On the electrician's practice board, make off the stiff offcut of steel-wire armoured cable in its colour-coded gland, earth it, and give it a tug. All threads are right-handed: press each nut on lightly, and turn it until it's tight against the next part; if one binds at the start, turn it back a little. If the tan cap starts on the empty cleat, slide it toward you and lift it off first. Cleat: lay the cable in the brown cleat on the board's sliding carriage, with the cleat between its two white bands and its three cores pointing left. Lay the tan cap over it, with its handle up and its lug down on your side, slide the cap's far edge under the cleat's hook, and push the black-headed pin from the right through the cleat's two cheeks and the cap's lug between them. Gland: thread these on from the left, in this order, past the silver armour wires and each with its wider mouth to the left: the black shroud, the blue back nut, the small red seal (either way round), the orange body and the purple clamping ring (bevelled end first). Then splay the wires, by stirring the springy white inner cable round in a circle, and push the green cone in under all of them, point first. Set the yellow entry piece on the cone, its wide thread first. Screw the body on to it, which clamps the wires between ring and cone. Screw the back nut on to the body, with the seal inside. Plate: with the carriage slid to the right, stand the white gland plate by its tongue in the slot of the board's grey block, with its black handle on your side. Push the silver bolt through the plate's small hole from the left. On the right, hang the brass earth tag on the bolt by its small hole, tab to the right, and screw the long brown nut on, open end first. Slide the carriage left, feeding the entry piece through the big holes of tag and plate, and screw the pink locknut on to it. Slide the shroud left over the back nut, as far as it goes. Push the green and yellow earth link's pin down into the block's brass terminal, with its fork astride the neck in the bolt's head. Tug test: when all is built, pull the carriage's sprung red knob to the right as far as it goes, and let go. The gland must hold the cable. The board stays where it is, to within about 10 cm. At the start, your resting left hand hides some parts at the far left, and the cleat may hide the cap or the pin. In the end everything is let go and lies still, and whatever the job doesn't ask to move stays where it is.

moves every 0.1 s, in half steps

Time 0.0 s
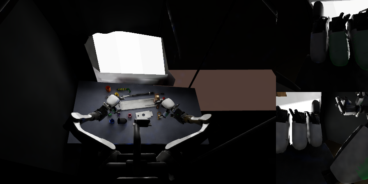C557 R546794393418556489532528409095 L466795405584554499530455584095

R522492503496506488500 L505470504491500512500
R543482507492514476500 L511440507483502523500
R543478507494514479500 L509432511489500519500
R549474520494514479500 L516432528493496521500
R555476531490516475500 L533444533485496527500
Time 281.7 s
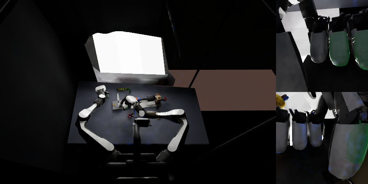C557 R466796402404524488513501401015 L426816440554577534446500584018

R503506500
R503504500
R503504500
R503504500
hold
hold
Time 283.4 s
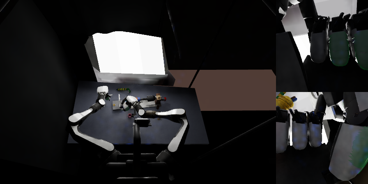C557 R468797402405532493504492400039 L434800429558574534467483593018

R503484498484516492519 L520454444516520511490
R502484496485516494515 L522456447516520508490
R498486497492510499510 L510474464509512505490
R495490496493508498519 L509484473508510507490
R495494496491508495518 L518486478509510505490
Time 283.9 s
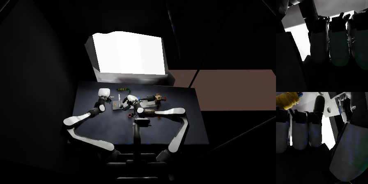C557 R470795403407537501493483402057 L439793421558574534481472594018

R494494495492508496514 L524488479509510505490
R491492495493506498509 L522492480505510504490
R492496493493504498506 L518494484504508502490
R494496495494504499505 L513492487504506502490
R495496496496504498500 L510494490505504504490
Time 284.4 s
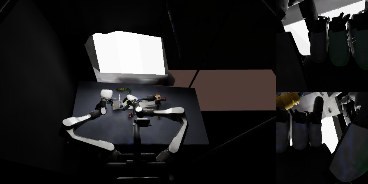C557 R470794403408539504487478403065 L444791417559573534488467594018

R496498498 L509496493504504502490
R494492495489510493508 L505498494
R494490495482520486508
R489484496477524487507
R485484497479524489505
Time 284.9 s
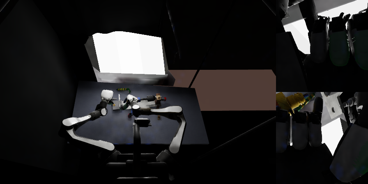C557 R470792402413548510472468409069 L445790416559573534490466593018

R488490497487514493500
R489496496496504498500
R493498498
hold
hold
L501500502484500499490
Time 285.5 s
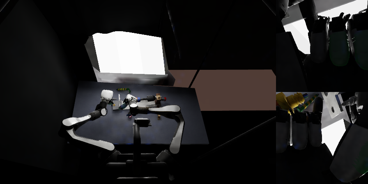C557 R469791402414550511468466412069 L445791416558575532490467594018

L501500502469500496490
L508490504465500487490
L507484509466500486490
L510484510467498483490
L514486512465498481490
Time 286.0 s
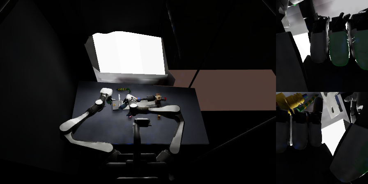C557 R468791402414550511468466412069 L442792415558580512489493599018

L520488510461500482490
L520488510457498480490
L523488510454498480490
L525488509451498480490
L524486512455498482490
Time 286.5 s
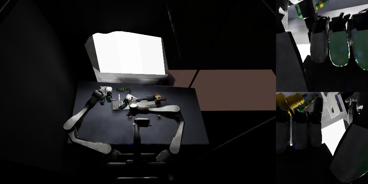C557 R468791402414550511468466412069 L443791414566574485489529595018

L521488514461496485490
L517494512463498491490
L515496509463498491490
L516496511463498491490
L516496511463498491490
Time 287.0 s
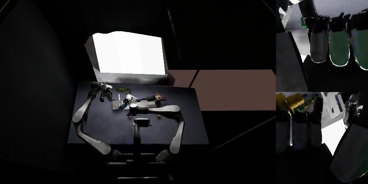C557 R468791402414550511468466412069 L443791415571561464490559580018

L516498511461496492490
L519498508461496492490
L519498508476498496490
L521500507490500497490
L516500505
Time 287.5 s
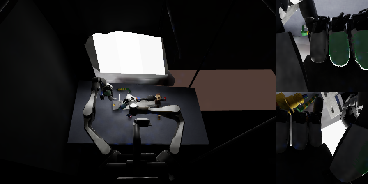C557 R468791402414550511468466412069 L445790416574550454491574567018

L510500503
L504500502
hold
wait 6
L508500501500502503490
L514500502501504507490
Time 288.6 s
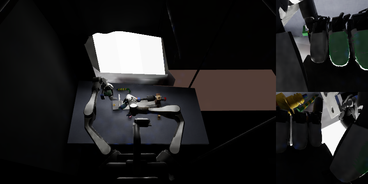C557 R468791402414550511468466412069 L446790416573550454491574566018

L522500503499506508490
L525498503499506508490
L525498503
L521498504
L514500502
